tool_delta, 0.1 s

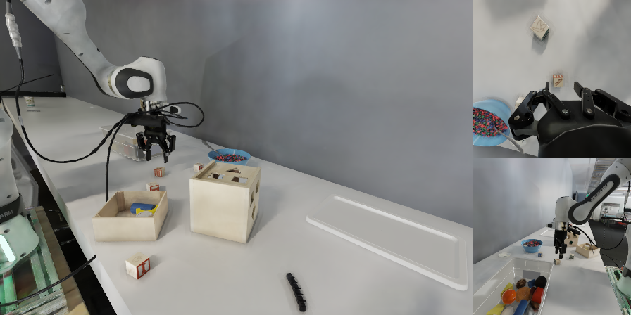R -281 292 811, -1 100 1, -98 -1 17, 64. Camera 357, 1 32 95, 100 -4 0

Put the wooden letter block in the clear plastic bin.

R497496501501500499499
